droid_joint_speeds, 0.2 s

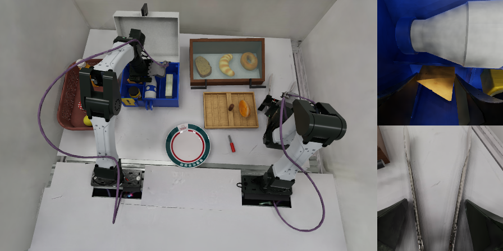R joints -6 117 18 84 14 4, 377 -383 19, 91 -33 -27, -34 -94 0, 85. L joints -7 133 109 -58 6 86, 476 275 38, 11 -10 -99, -99 3 -11, 48. Camera -26 25 839, 31 0 -95, 5 -100 2

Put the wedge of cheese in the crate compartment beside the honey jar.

[-0.02, 0.00, 0.01, 0.02, -0.02, -0.02, 0.00, 0.00, 0.00, 0.00, 0.00, 0.00, 0.00, 0.56]
